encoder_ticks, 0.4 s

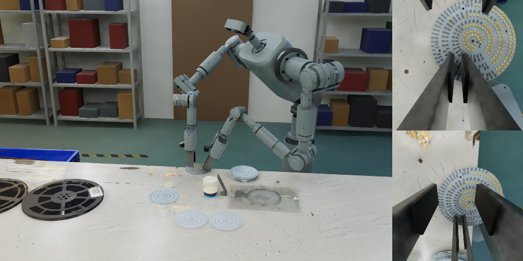R joints 9 102 28 -65 41 102 90, 427 37 47, 0 -1 -100, -46 -89 1, 51. L joints -126 -101 154 -117 29 99 -27, 361 65 19, 40 -17 -90, -39 -92 0, 8. Camera 993 1683 843, -32 -88 -34, -94 34 0
2151,3203,2370,1307,2514,3206,3072,51,611,899,3797,722,2378,3174,1740,8

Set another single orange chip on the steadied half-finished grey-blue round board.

2161,3176,2380,1264,2532,3234,3076,50,607,896,3801,710,2378,3191,1745,8
